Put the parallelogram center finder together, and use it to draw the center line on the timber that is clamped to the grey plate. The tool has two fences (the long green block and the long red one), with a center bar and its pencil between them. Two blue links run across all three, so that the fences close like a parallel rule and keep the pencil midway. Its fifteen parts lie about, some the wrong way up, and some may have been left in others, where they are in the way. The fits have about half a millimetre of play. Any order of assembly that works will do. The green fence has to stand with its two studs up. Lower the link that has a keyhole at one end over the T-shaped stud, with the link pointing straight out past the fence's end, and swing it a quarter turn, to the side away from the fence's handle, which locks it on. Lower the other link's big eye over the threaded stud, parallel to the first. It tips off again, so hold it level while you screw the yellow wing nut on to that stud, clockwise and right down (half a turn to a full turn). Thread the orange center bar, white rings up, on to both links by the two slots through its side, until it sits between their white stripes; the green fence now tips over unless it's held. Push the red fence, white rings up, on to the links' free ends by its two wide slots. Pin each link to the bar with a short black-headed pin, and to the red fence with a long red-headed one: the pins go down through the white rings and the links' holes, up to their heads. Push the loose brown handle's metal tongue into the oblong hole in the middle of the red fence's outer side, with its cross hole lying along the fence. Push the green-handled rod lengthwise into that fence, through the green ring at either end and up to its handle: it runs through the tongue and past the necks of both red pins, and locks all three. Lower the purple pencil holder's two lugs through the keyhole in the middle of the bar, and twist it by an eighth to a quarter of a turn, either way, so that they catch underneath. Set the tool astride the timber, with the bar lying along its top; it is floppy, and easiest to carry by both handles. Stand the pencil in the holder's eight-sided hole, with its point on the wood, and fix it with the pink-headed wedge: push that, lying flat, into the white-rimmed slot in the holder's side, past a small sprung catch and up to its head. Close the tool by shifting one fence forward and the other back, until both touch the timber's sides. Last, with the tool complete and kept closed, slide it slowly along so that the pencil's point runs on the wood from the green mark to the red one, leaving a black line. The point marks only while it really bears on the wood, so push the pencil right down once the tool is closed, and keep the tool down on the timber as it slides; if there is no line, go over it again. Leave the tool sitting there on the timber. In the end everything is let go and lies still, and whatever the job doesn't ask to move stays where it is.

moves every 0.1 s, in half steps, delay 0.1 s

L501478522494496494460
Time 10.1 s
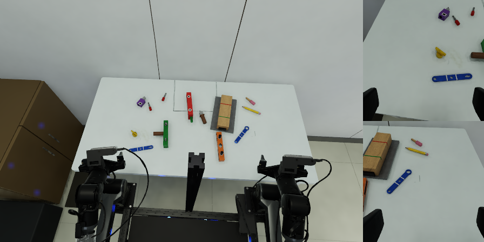C560 R592699316515558580599491488100 L427702320495565576600499508100

L502456542489490488460
L503444564487486485460
L504442578491484484469
L504448582491484484482
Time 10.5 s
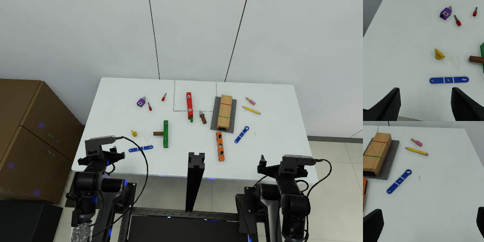C560 R592699316515558580599491488100 L427697326495571570599495513047

L504458586491484486494
L508466588493486484500
L510472590493486484500
L520486589491494488500
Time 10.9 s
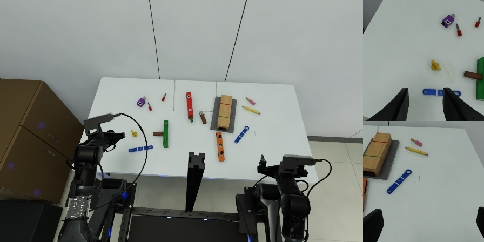C560 R592699316515558580599491488100 L427691339494577564597489523035

L532498587491500488500
L538506578491504488500
L549516568494506490500
L563524557494508490500
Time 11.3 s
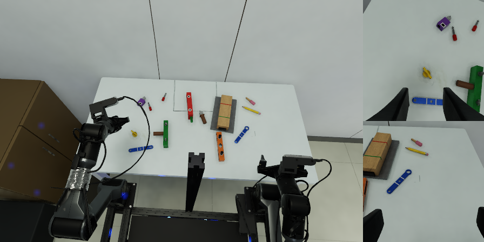C560 R592699316515558580599491488100 L431691352498582557596486524035

L571530553494508490500
L572532549494508490500
L572532547494506492500
L574534542494506492500
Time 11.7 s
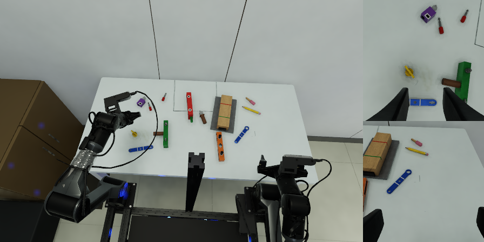C560 R592699316515558580599491488100 L442698359504586551596483521035

L574532540496506492500
L576534540496508492500
L576534540496508492500
L578536538496508490500
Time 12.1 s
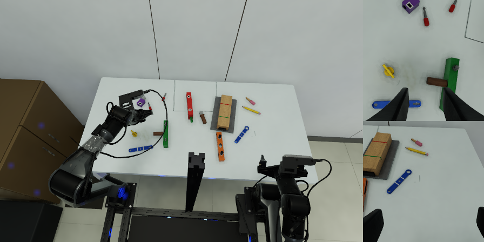C560 R592699316515558580599491488100 L454705365509589545597481518035

L580536536496506490500
L580536534496506490500
L582536532494506490500
L584536532493506488500
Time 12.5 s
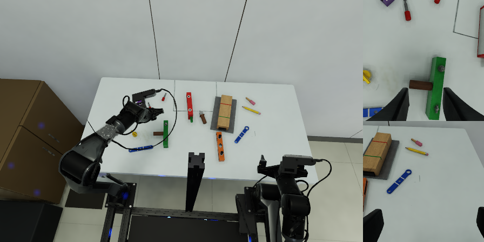C560 R592699316515558580599491488100 L465713370513591541597480515035

L584536530493506488500
L586538530493506488500
L586538530493506488500
L585538528493506488500
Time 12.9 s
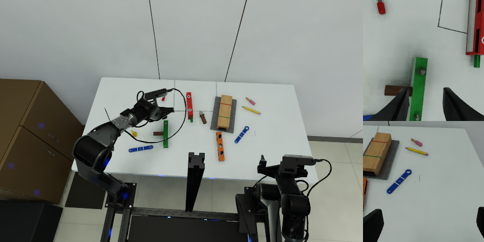C560 R592699316515558580599491488100 L477720375517592535597477512035

L585536528491508488500
L585536526491508488500
L585536526491508488500
L583536524491510488500
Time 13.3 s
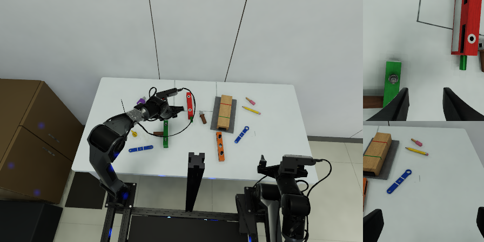C560 R592699316515558580599491488100 L489727380522593529596474511035

L577532522493510488500
L569528519494508490500
L559522515496506492500
L545512510496504494500
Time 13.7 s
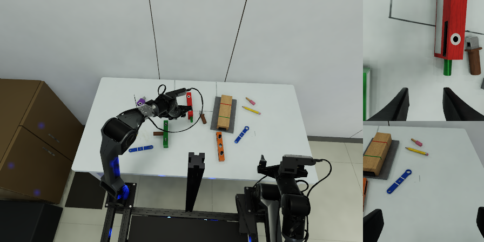C560 R592699316515558580599491488100 L499734384527594523595471508035

L536510506496506494500
L532508502494506494500
L530510501494506494500
L526510501492506494500
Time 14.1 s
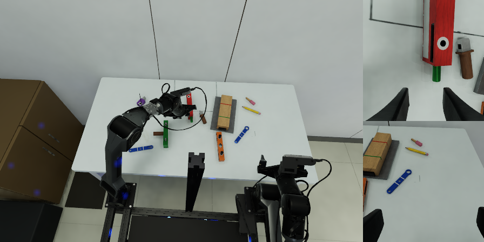C560 R592699316515558580599491488100 L504736386530593521595468507035

L522508501494506494500
L520508501494504496500
L518508503494504496500
L518506501494502496500
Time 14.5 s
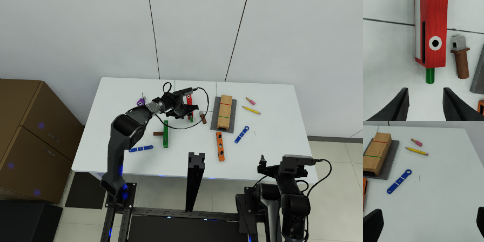C560 R592699316515558580599491488100 L507738386532593517594467505035

L512502499
L508500500
L506498498
L504498498
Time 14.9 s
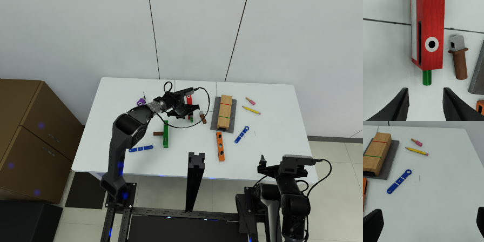C560 R592699316515558580599491488100 L508739387533593515594466505035

L504498498
L504498498
L504498498
hold
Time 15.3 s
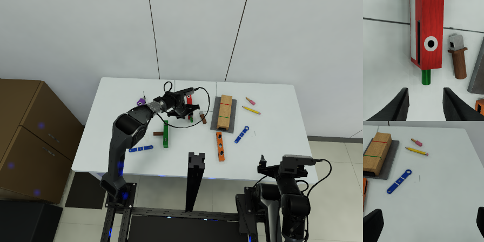C560 R592699316515558580599491488100 L509738386533593515594466505035

hold
hold
L514510499499502514500
L526518497499502528500
L528526495498500540500
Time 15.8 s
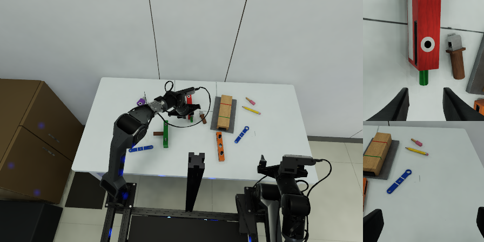C560 R592699316515558580599491488100 L510739387531594514595468505035

L522530493498500546500
L508534498498500544500
L498534500500500538500
L494524500499498526500
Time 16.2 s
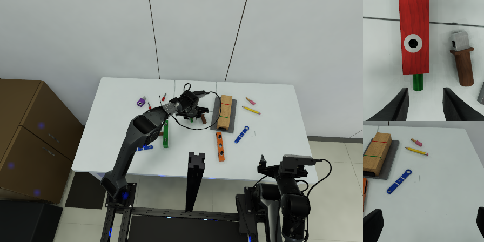C560 R592699316515558580599491488100 L515744386510599512599490504035

L492518502501498514500
L494514504502498506500
L494514506
L496516508
